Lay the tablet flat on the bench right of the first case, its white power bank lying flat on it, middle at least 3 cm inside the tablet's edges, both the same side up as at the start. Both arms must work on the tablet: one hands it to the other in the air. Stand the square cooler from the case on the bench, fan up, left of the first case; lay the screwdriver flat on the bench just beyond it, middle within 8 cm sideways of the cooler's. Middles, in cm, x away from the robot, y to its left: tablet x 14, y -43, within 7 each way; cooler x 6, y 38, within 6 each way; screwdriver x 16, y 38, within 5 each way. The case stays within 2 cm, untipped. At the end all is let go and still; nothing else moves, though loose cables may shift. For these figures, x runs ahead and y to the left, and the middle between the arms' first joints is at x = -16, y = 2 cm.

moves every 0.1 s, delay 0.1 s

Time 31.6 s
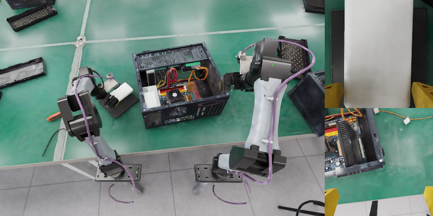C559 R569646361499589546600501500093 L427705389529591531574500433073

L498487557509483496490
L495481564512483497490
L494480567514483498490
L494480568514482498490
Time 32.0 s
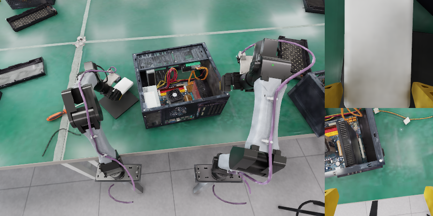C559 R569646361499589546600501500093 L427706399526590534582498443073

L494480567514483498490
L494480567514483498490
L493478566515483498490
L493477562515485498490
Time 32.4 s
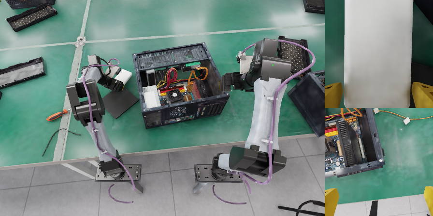C559 R569646361499589546600501500093 L426707413522589541590498456073

L493477554514487499490
L494476549514489499490
L494476544514491500490
L495475542514492500490
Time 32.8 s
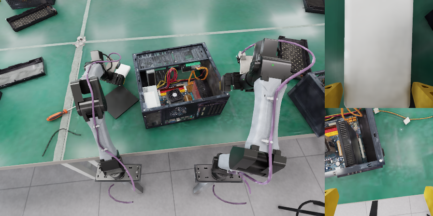C559 R569646361499589546600501500093 L426707422518588545594497467073

L495475540514494501490
L495475539514495501490
L495475538514495501490
L495475537514495501490
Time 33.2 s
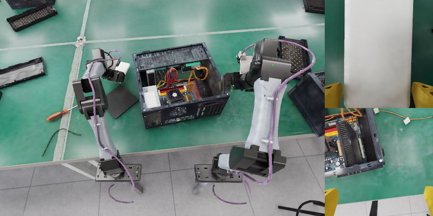C559 R569646361499589546600501500093 L425707426516587546596497472073

L495475536514496501490
L495474534514496501490
L495474531514497501490
L495474529513498502490
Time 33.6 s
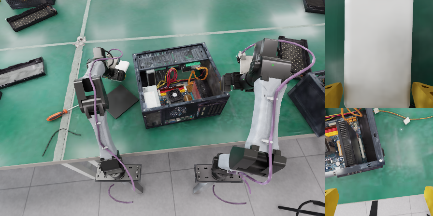C559 R569646361499589546600501500093 L425708429515587547597497476073

L495474529514499502490
L496474528514499502490
L496474527513499502490
L496475527513499502490
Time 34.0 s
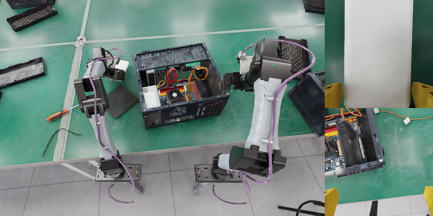C559 R569646361499589546600501500093 L425707429514587548597497477073

L496474527513499502490
L496474527513499501490
L496475527513500501490
L496475527513500501490
L496475526513500501490
L496475526513500501490
L496475526513500501490
L496475526513500501490
L496475526513500501490
L496475526513500501490
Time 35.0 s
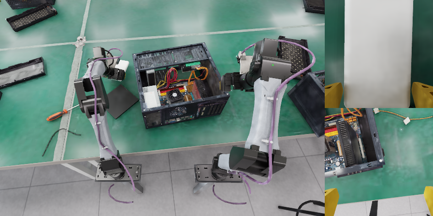C559 R569646361499589546600501500093 L425707430514587548597498477073

L497477524512500501490
L498482519510500501490
L499489513507500500490
L500494508505500500490
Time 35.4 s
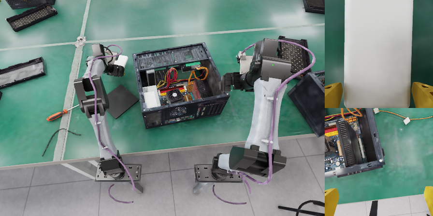C559 R569646361499589546600501500093 L424703434513583554597501477073

L500494507504500500490
L500494507504500500490
L500494507504500500490
L500495507504500500490
L500495507504500500490
L500495506504500500490
L500495506503500500490
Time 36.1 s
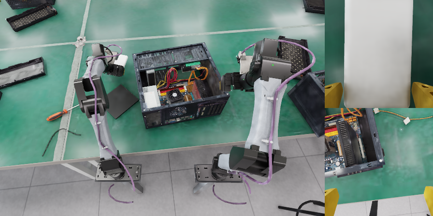C559 R569646361499589546600501500093 L424702435512583555597501477073

L500496505503500500490
L500496505503500500490
L500496505503500500490
L500502503502500500490
L500509501500500500490
L501519497498500499490
L501528493496499499490
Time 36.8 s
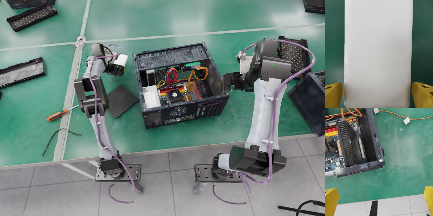C559 R569646361499589546600501500093 L424702435512582555597501477073

L501536490494499499490
L501541487492499499490
L501539488492499499490
L501535488493499500490
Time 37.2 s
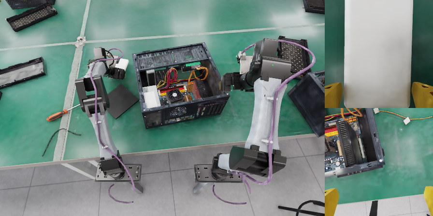C559 R569646361499589546600501500093 L424712433513585550597498477073

L500524491496499500490
L500516493
L500518486495501500490
L501520479493502500490
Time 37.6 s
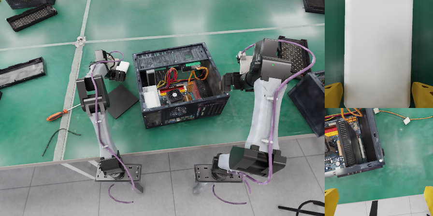C559 R569646361499589546600501500093 L424714433513585550597498477073

L503523470491503499490
L504525462489504498490
L505527454486506498490
L507530446483507496490
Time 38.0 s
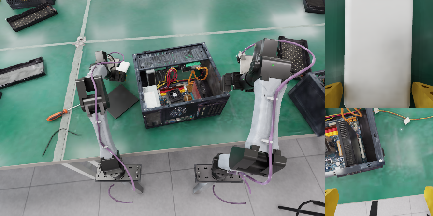C559 R569646361499589546600501500093 L424714433513584552597500476073

L508532440481507496490
L508533437479508496490
L509534433478508496490
L509534429478509495490
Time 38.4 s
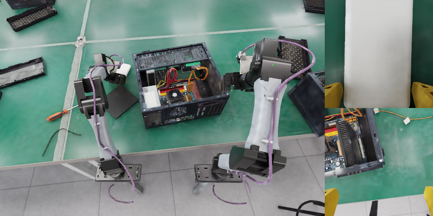C559 R569646361499589546600501500093 L425714428516584552596500471073

L508535431477507495490
L507534437477506496490
L508534434477506496490
L507534435477505496490
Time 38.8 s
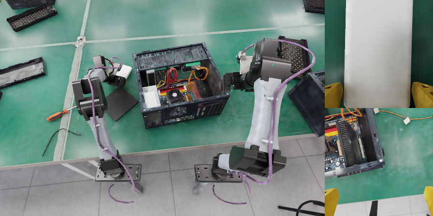C559 R569646361499589546600501500093 L426714425520583552594499465073

L507534437476504496490
L507533432477506496490
L507533434477505496490
L507533435476504496490
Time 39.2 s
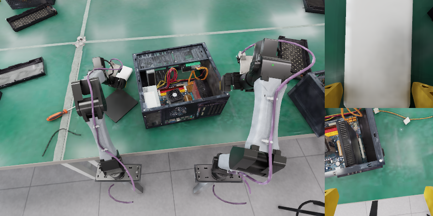C559 R569646361499589546600501500093 L427714421522583551593499462073

L507532431477506496490
L506532433477505496490
L506532435477504496490
L507531431477505496490
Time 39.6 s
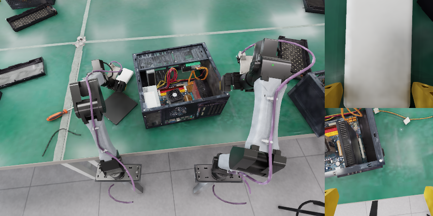C559 R569646361499589546600501500093 L428714418524583550591499458073

L506531433477504496490
L507530424477506496490
L506530431477505496490
L507529424477506496490
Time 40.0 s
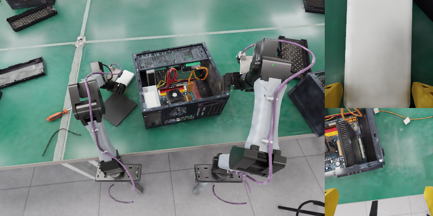C559 R569646361499589546600501500093 L429714413526583549589499455073

L506529430477504496490
L505529434477503497490
L505527430478503497490
L505527433478503496490
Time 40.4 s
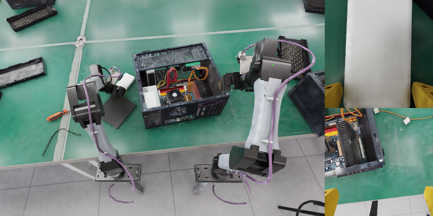C559 R569646361499589546600501500093 L429714409528583548587499451073

L506527423478504496490
L505526432478504497490
L505526424479504497490
L505526432479503497490
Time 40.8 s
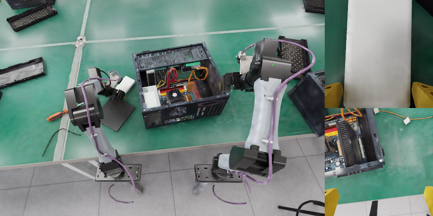C559 R569646361499589546600501500093 L429714403529583547586499449073

L505525424479504497490
L504524421480505497490
L505524426480504497490
L504523425480504497490
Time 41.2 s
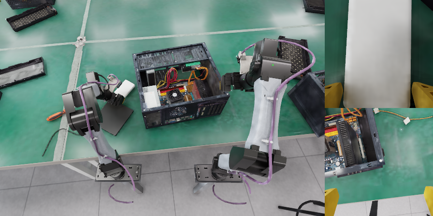C559 R569646361499589546600501500093 L429714395530583546584499447073

L506523434480504497490
L505522431481504498490
L503522431481504498490
L503521430481503498490
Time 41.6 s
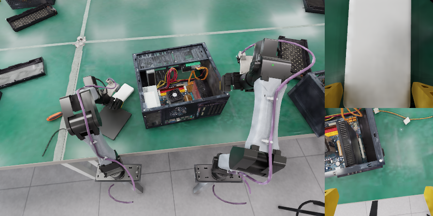C559 R569646361499589546600501500093 L427714388530584546583500445073

L503521434481503498490
L505521437481503498490
L506521440482502498490
L506520440482502498490
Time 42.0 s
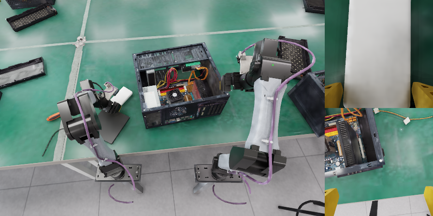C559 R569646361499589546600501500093 L426714384530584546583501444073

L505520441482502498490
L505520443482502498490
L506520444482502497490
L507520446482501497490
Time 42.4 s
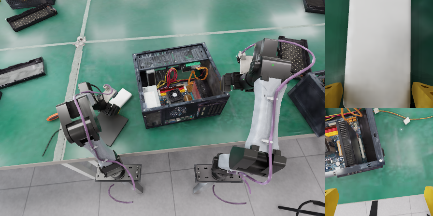C559 R569646361499589546600501500093 L425714381530584546583502444073

L508520448482501497490
L510520450481501497490
L510520451482501497490
L510520451481501497490
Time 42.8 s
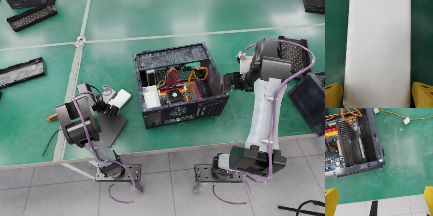C559 R569646361499589546600501500093 L424714380530584546583502444073

L510520452481501497490
L510520452481501497490
L510520452481501497490
L510520452481501497490
L510520452481501497490
L510520453482501496490
L510520454482500496490
L511519457482500496490
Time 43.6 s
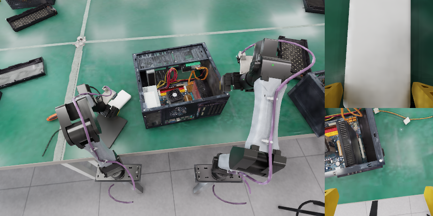C559 R569646361499589546600501500093 L424714378529584546582503443073

L512519460482500496490
L512519461482500495490
L512519461482500495490
L518519457482500495490
L524519453481500494490
L533519448481500493490
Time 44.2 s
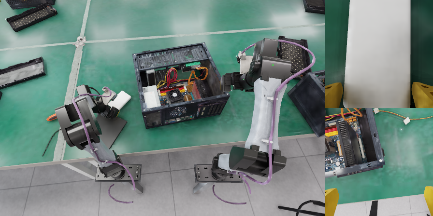C559 R569646361499589546600501500093 L424714377529584546582503443073

L539519447481500492490
L544519446481499491490
L546519447481499490490
L544519447482498490490
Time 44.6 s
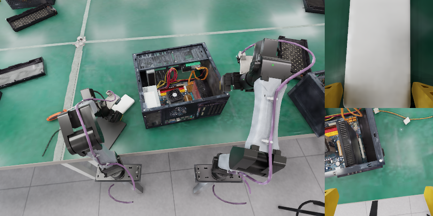C559 R569646361499589546600501500093 L431714371529585544582502443073

L540518447483498491490
L531517453483498492490
L518517454483498494490
L508517456484498495490
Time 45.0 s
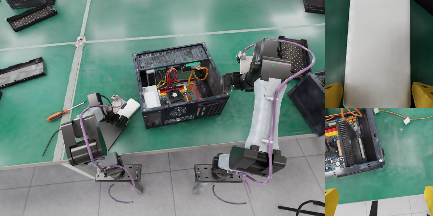C559 R569646361499589546600501500093 L438714365531585544582500442073

L505517453484498496490
L504517453484499496490
L504517456484500497490
L503517458484500498490
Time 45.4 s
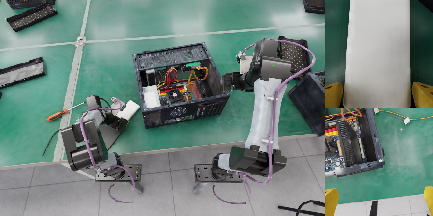C559 R569646361499589546600501500093 L437714361531584545582500443073

L503517458484500498490
L502517458485500499490
L501517459485501499490
L502517460485501499490
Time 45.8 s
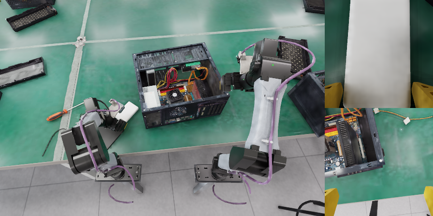C559 R569646361499589546600501500093 L436714359530584545583500444073

L504517463485501499490
L506517465485501499490
L506517466484501499490
L506517466484501499490
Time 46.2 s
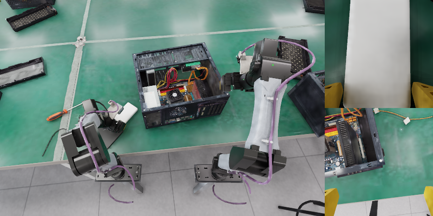C559 R569646361499589546600501500093 L435714358530584545583501444073

L506517467484501499490
L506517467484501499490
L506517467484501499490
L506517467484501499490
L506516459484505498490
L505515452485509498490
L500514445485514499490
L497513442486519500490
L491511448488519501490
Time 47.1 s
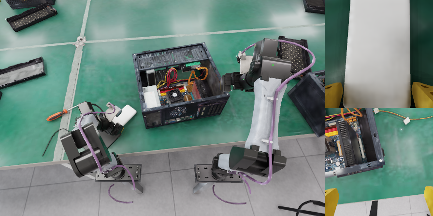C559 R569646361499589546600501500093 L432714353533584544578502438073

L485510454490519503490
L480509464491516504490
L477508472493514505490
L473507479494510506490
